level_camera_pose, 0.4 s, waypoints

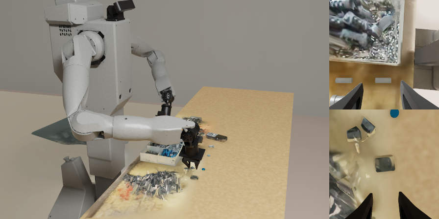R 129 792 1420, 10 95 30, 93 1 -36, 32. L -8 831 1898, -14 85 -51, -97 0 26, 46. Camera 874, 0 34 94, 100 0 0
R532698605510595530593501464032 L498708724486585449403500526046

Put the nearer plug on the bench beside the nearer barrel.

R532698605510595530593502464033 L497711723486585448403500526045
